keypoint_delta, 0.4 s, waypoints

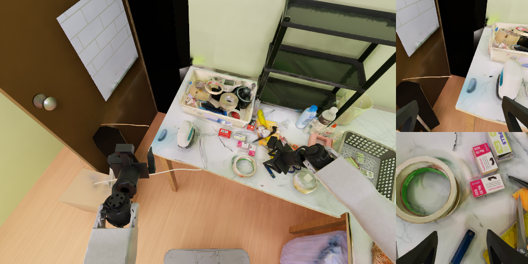R 300 754 336, -46 82 33, 58 -1 82, 50. L -200 587 292, -3 33 94, 100 3 2, 89. Base. Camera 835, 1 85 53, 100 -1 0

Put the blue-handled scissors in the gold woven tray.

R567511522506505513528506506 B500500500
